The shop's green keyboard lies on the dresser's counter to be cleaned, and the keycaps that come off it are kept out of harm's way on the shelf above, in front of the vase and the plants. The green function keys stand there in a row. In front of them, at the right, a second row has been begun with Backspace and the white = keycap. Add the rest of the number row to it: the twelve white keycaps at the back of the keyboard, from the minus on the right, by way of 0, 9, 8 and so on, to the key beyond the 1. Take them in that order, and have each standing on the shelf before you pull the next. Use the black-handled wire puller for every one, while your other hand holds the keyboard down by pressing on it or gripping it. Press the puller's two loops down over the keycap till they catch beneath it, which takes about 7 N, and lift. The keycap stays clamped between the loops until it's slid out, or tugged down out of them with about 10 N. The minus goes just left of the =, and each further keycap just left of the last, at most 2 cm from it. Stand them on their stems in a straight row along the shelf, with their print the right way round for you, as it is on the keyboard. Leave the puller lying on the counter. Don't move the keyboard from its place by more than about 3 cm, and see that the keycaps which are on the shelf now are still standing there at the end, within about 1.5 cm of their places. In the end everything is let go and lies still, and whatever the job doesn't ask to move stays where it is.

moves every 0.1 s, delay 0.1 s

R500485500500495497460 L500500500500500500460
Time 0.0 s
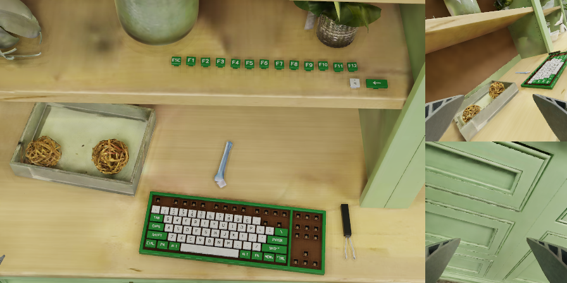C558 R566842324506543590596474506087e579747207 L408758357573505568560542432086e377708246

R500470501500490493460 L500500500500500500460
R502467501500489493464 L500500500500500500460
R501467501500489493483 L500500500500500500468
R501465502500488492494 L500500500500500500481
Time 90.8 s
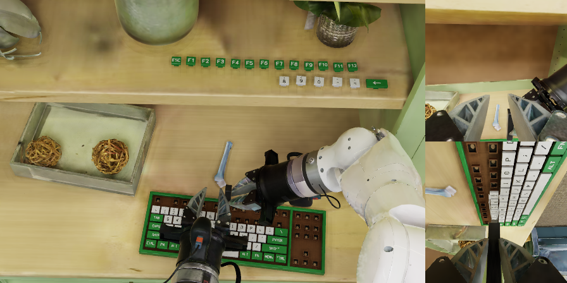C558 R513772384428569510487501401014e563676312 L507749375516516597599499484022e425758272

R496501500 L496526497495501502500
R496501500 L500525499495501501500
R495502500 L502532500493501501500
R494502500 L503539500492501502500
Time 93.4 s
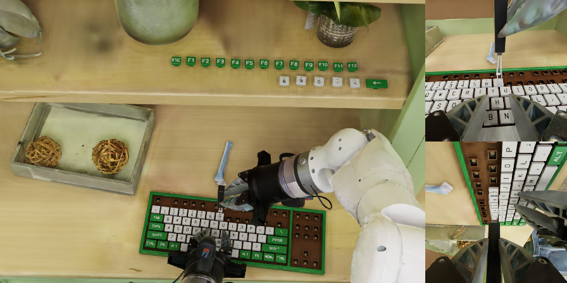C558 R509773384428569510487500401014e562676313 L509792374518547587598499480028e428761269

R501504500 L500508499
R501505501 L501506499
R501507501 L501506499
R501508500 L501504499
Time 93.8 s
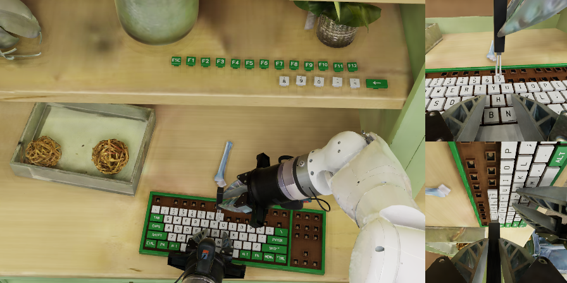C558 R509775384427568510486500401014e562678313 L509794375518546587598499480031e428761269

R502510499 L501504498
R502509499 L501504498
R502508498 L501504498
R501503499 L501504498
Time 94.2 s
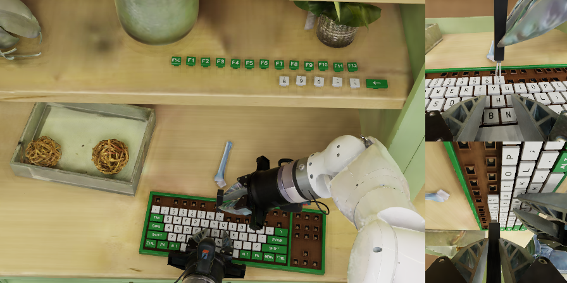C558 R509778385427568510486500401014e562680313 L509794375518546587598499480031e428761269

R501503498 L501504498
R501499498 L501504498
R501496498 L501504498
R501492499 L501504498
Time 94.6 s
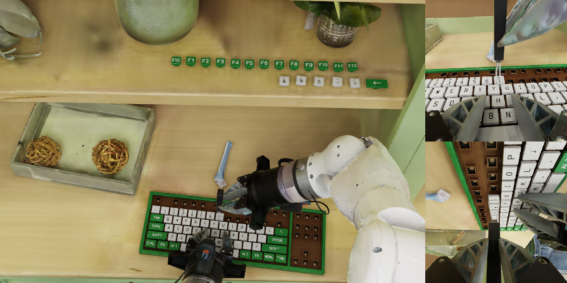C558 R509778384427568510486500401014e562680313 L509794375518546587598499480031e428761269

R501489500 L501504498
R501485500 L501504498
R501481500 L500504498
R502480500 L501500499502500500500
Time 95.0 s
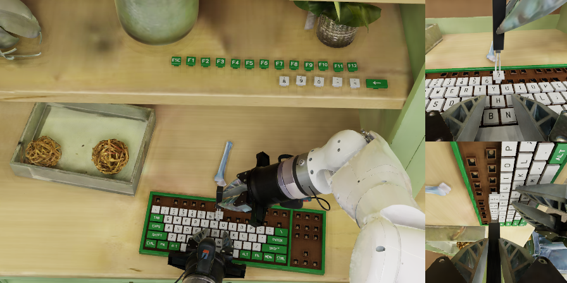C558 R509773384428568510486500401014e562677313 L509794375518546587598499480031e428761269

R503480500 L502495501504499499500
R503485501 L501492502506499499500
R502489501 L501489504507498499500
R502494500 L501490504507498499500
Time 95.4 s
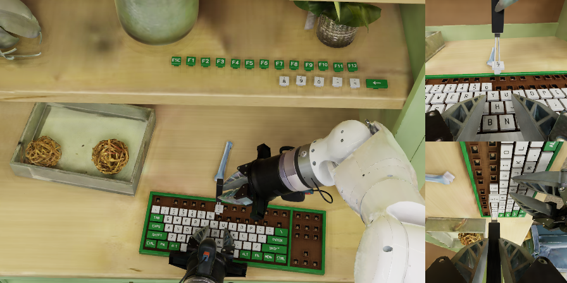C558 R509767384427568510486500401014e562672311 L509792376517539590598499482031e428761269

R502497500 L502490505507498499500
R502500499 L502491507507498499500
R502500499 L502491509507498499500
R503500500 L502491509507498499500
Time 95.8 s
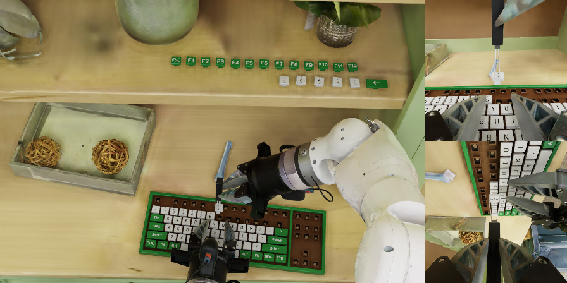C558 R509766384427568510486500401014e562672311 L510788379515530594599499485031e430761269

R502499500 L502493508506499499500
L502495506504499499500
L501496504
L502495504503500500500
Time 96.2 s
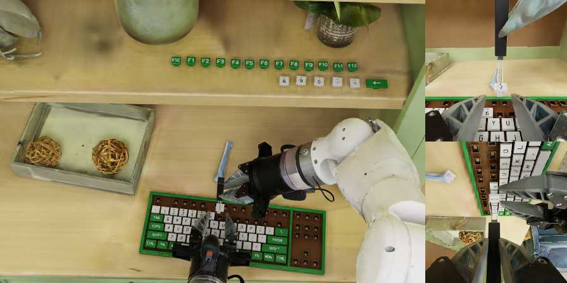C558 R509765384428568510486500401014e562671311 L510786381513523596599499487031e432762270

L501495506504499500500
L502495506504499499500
L503495505503499499500
L502497503
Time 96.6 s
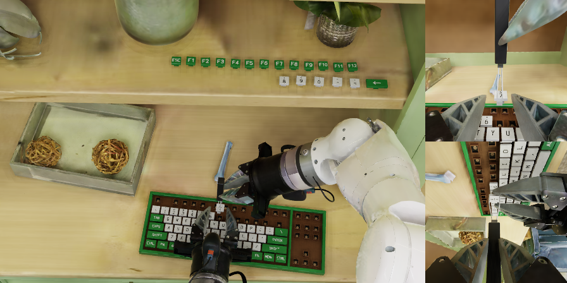C558 R509765384428568510486500401014e562671311 L511784383512518598599499488031e433762270

L501497501
L500498501
L500498501
L500498500
L500498500
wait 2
L500499500500500500468
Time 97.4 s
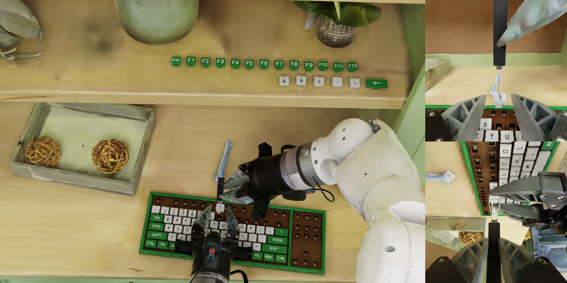C558 R509765384428568510486500401014e562671311 L511784384512517598599499488031e434762271

L500499500500500500468
L500499500500500500482
L500500500500500500486
L500500500500500500486
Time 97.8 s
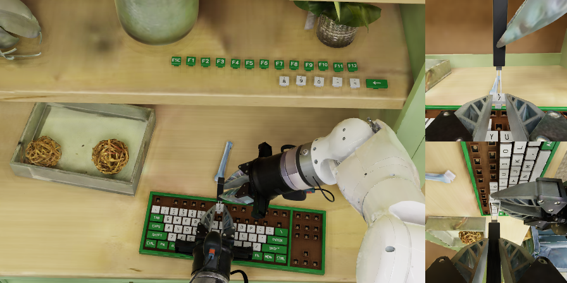C558 R509765384427568510486500401014e562671311 L511784384512517598599499488015e434762271

L500500500500500500486
R500496500
R500492500
R500486501
R500483501
R499487501 L497502489
